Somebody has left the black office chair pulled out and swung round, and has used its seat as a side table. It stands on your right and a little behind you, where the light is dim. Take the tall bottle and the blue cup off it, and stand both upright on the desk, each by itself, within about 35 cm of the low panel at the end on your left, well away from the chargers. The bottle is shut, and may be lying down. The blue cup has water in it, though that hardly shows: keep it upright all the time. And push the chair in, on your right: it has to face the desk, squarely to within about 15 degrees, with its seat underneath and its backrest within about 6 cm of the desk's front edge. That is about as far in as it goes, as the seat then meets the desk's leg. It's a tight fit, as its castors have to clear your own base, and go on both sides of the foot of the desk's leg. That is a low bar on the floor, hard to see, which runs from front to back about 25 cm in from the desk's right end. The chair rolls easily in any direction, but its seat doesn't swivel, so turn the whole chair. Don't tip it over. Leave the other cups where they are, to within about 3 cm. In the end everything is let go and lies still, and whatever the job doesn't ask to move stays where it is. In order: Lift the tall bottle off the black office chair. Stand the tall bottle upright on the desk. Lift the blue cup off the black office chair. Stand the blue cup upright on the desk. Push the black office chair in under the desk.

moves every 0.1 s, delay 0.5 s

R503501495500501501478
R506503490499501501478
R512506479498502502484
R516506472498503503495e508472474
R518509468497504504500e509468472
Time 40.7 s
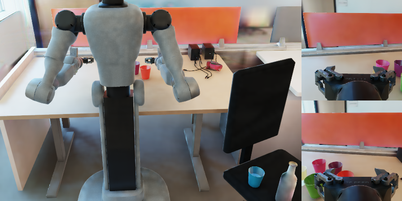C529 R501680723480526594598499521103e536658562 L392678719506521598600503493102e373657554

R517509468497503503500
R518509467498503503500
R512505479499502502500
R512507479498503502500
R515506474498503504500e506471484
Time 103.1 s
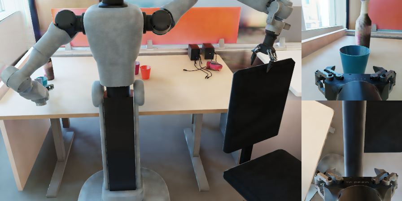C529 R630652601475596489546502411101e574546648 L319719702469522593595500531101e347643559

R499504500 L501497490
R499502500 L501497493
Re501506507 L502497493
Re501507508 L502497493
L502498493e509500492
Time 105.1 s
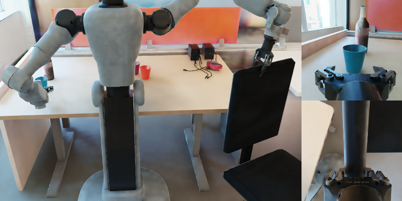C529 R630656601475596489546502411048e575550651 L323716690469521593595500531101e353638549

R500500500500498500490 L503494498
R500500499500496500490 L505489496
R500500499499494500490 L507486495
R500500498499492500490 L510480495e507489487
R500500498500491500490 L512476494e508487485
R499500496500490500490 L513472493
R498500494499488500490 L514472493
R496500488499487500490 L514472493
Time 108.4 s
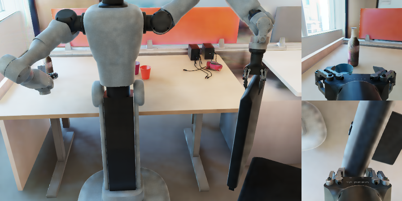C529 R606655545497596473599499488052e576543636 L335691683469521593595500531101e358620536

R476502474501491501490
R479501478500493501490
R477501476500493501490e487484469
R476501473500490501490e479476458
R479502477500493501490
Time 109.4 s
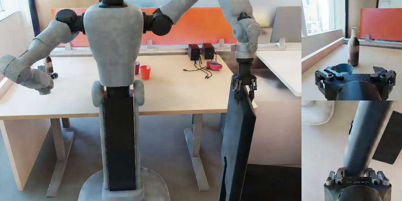C529 R590655518505596472598501521052e570532610 L335691683469521593595500531101e358620536

R481502477501492500490
R479501475500493501490
R477501472500491501490e472497466
R480502475499492501490e474498471
R478502473499492501490
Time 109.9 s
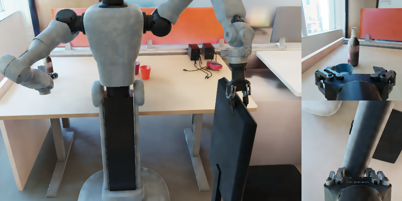C529 R582655506511596474592500539052e559526593 L335691683469521593595500531101e358620536

R476501472500490501490
R479501476500493501490
R477501473499493501490
R475501470500490501490
R479502474500493501490
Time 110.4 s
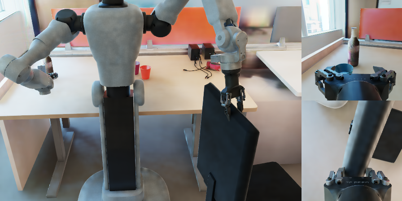C529 R574655493514596476585501553052e548525578 L335691683469521593595500531101e358620536

R479501470499493501490e496512481
R480501466499489501490e497516479
R485501475499493501490
R490501474498494501490
R495501472499491501490
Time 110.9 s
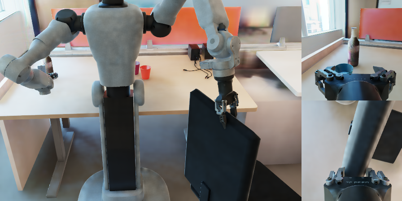C529 R567655481519596479575500567052e539528566 L335691683469521593595500531101e358620536

R505501468499490501490
R512501465499491500490
R521501472499491500490
R528501479499491499490
R536501491499490499490
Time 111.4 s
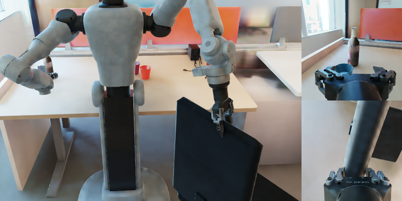C529 R562655468521596483563500578051e537535557 L335691683469521593595500531101e358620536

R543501499500490499490
R533501504501493499490
R535501511501492498490
R537501516501489498490
R526501513501492499490
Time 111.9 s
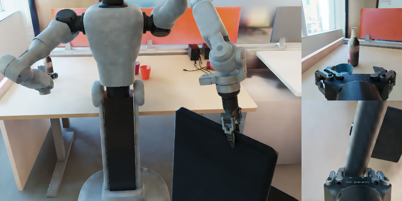C529 R570655455521596484550503586051e538544549 L335691683469521593595500531101e358620536

R527501519501492498490
R529501525501490499490
R523502522502491500490
R525501526502490499490
R526501531501489499490
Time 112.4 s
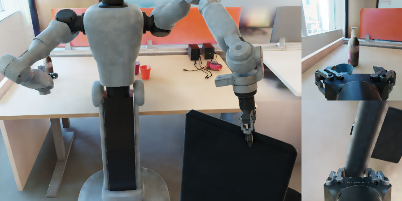C529 R584655458524596487538503593050e543547549 L335691683469521593595500531101e358620536

R522502530501490500490
R523502532502490499490
R525502533501489499490
R521502529501490500490
R522502531502489500490
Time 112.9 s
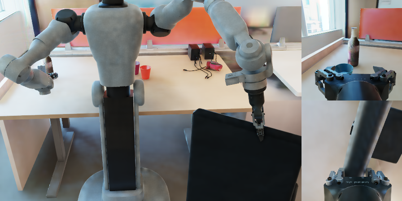C529 R594655468526596490523504597050e548545553 L335691683469521593595500531101e358620536

R523501532501488500490
R520502529501490500490
R521502531502490500490
R523502533501489500490
R520502530501489500490
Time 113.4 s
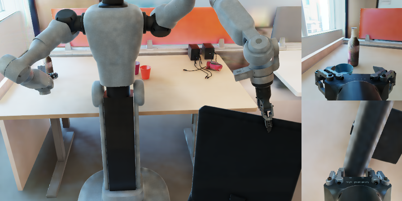C529 R604655481527596495506503600051e553542560 L335691683469521593595500531101e358620536

R522502532502489500490e505496509
R521502531501489500490
R516502524501492500490
R514502522501493500490
R512501518501494500490
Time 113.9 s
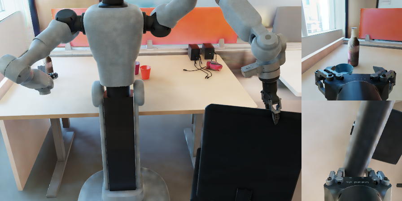C529 R614655494527596500489503599051e557540565 L335691683469521593595500531101e358620536

R510502517501494500490
R507502513501496500490
R507502513501496500490
R506502512501496500490
R507501512501496500490
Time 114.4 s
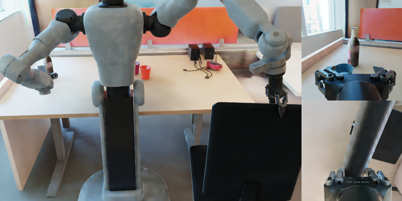C529 R622655504527596504476503597051e559539569 L335691683469521593595500531101e358620536

R507501513501496500490
R506502511501497500490
R506502511501497499490
R506501511501497499490
R505501510501497500490
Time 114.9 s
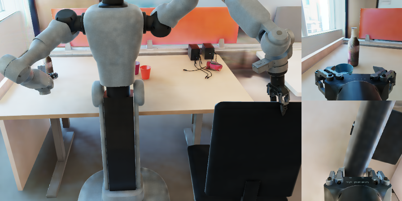C529 R624655507526596505471503596051e561538571 L335691683469521593595500531101e358620536

R503502508
R502502506
R502501505
R502501505
R501501505
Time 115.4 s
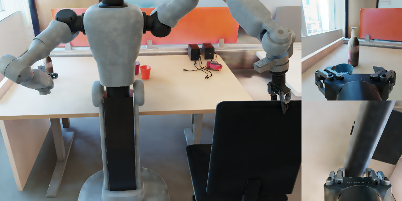C529 R626655510526596505468503595051e561538572 L335691683469521593595500531101e358620536

R501501504
R501501504
R500501503
hold
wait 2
R501501503501501500490
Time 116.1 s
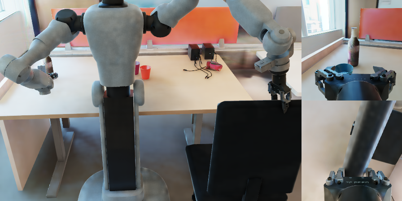C529 R627655511526596506467503594051e562538573 L335691683469521593595500531101e358620536

R503501505501502500490
R505501511501504500490
R507501516500504500490
R508501523500503500490
R508501528501503500490
R507501534501503500490
R505501537501504500490
R503501538501504501490
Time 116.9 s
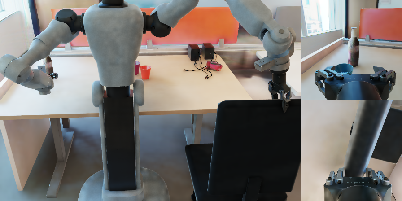C529 R627655513527596505470503595051e562537574 L335691683469521593595500531101e358620536

R502501538501503501490
R501501529
R500501529500502501490
R498501530e500491526
R496501529e500492525
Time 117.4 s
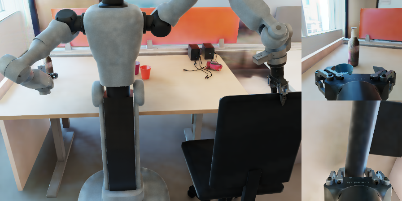C529 R631655530528596504476502597049e563532585 L335691683469521593595500531101e358620536

R496501533
R498500535500501500490
R498500533
R497501534
R497500535
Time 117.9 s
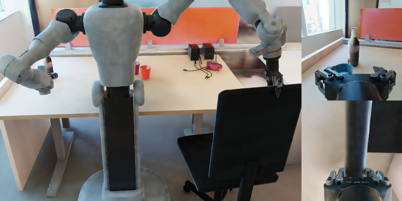C529 R631655546527596504478502598047e562527596 L335691683469521593595500531101e358620536

R497500531500502500490
R496500533
R496500534e494494524
R497500531e495496523
R496500532500501501490
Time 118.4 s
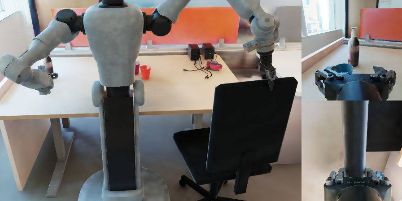C529 R631655563528596504479502598047e560523607 L335691683469521593595500531101e358620536

R495499534499502501490
R495500530
R494500532500502500490
R494499534
R494499530500502501490
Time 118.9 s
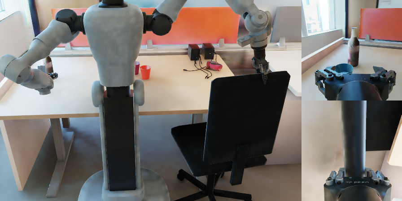C529 R629655579528596504481502598047e556520616 L335691683469521593595500531101e358620536

R493499532500503501490
R493499534500503500490
R494499529
R493499530500502500490
R493498528499503500490e488499523
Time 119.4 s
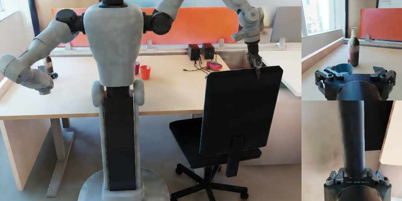C529 R626655596527596503484502599047e551518625 L335691683469521593595500531101e358620536

R494498520
R495498517499502500490
R497498513
R497498510499502500490
R498498506
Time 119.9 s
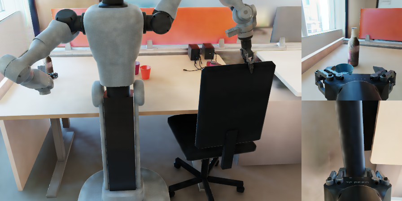C529 R622655611528596502489502599047e545517633 L335691683469521593595500531101e358620536

R499498506
R499498506499502500490
R499498507
R499498508
R500498506
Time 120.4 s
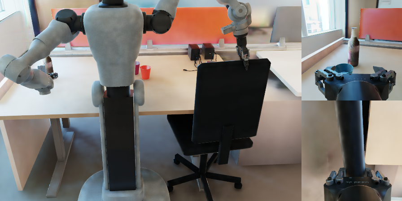C529 R620655619527596501490501600047e542517639 L335691683469521593595500531101e358620536

R500498505
R499498506
R499498506
R500498505
R500498505
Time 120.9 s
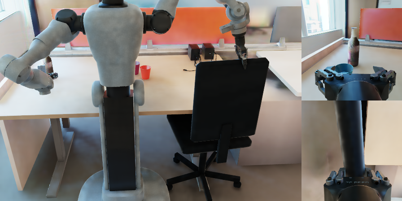C529 R619655622527596500492502600047e540517641 L335691683469521593595500531101e358620536

R500497505
R501497505
R501498505
R501498505
R501497505
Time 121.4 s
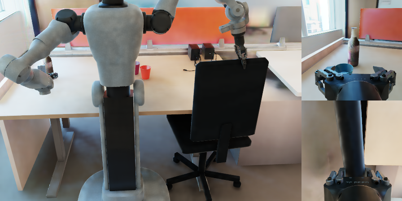C529 R618655622528596499492503600047e539517643 L335691683469521593595500531101e358620536

R501497505
R500498505
R500498505
R501497505
R501497505
R501498505
R498498506501502500490
R495497506
R490497507501504500490
R488498508501504500490
R491498508
R493498509502502501490
R494498510502502500490
R493498511502502500490
R494498512502502500490
R495498512e493496496
